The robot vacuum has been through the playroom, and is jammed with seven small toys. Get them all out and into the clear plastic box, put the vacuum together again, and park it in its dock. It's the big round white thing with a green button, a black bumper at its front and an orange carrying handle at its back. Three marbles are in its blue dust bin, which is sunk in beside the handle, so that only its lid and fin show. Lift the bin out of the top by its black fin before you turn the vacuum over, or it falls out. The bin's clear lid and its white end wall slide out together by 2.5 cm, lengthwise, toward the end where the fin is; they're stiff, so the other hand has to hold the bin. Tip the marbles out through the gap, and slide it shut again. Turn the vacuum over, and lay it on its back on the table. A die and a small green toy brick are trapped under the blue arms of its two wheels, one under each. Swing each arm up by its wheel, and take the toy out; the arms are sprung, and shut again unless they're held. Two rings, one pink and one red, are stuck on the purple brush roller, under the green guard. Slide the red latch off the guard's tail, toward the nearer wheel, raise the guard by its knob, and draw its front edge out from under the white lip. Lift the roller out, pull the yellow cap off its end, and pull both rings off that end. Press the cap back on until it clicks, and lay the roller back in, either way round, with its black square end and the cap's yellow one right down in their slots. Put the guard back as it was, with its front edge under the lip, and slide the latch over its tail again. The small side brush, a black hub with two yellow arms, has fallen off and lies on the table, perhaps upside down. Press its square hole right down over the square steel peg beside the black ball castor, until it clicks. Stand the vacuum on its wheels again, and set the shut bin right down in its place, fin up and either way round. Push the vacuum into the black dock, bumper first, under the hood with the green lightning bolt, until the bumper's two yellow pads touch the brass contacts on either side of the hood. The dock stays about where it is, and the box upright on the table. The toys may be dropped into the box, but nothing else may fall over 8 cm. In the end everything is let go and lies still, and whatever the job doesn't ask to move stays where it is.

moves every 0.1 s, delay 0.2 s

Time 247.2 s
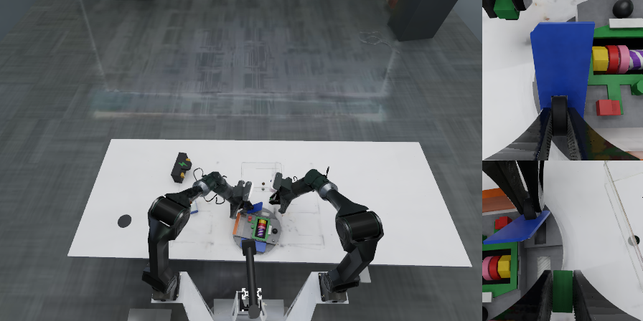C558 R523741356441581504532518593015 L502748349559579486477499403012

R489504532492511506490 L503500501503500509490
R487505539491512507490 L503500502504499513490
R487508541490513508490 L503501501504499515490
R487511540489513508490 L503501501504499516490
R488512537489512508490 L503501501504500516490
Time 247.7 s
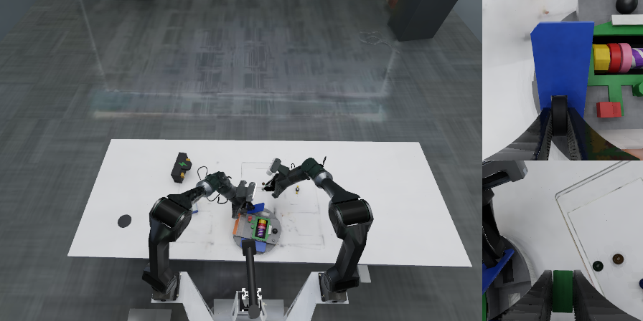C558 R519741371435576507543528586015 L503749349549586488478499403012

R489516537488512508490 L502501501504500516490
R489520536487512508490 L503502501504500516490
R490522534488512507490 L504502501503500515490
R494516521491508505490 L505503501504500517490
R497510509495504502490 L505504501504501519490
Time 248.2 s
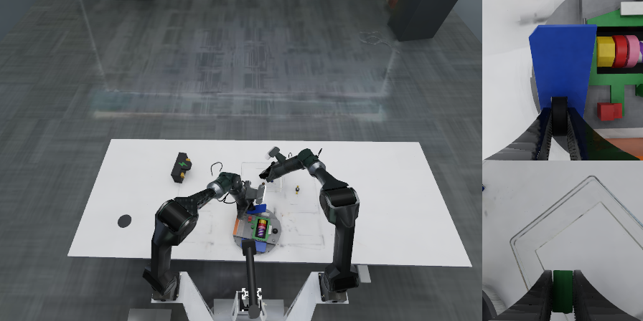C558 R515746387428569509552545573015 L504749349529595493478499402012

R499505501497501501490 L507507500504501519490
R499503499 L508511500504501517490
R499504499498501500518 L506509501503501510490
R500505500498501500518 L503506501502501505490
R500504500499501500514 L502503501
